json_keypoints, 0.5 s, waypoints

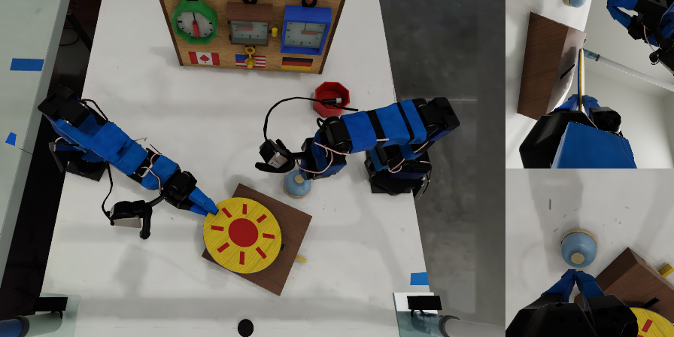R -60 -134 86, -3 12 -99, -95 -30 0, 0. L -133 33 107, -44 -89 -9, 28 -23 93, 5. Camera -258 -45 623, 37 2 -93, 7 -100 0
{"right": {"points": [-56.1, -148.1, 205.1, -50.4, -130.7, 86.1, -69.5, -136.7, 86.0]}, "left": {"points": [-79.6, 140.0, 117.1, -129.0, 30.0, 118.2, -136.1, 35.7, 95.1]}}

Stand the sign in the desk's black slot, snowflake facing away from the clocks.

{"right": {"points": [-56.2, -147.5, 205.1, -50.3, -130.6, 86.0, -69.5, -136.4, 85.9]}, "left": {"points": [-79.4, 120.2, 190.3, -121.3, 10.5, 163.6, -135.5, 20.3, 153.4]}}
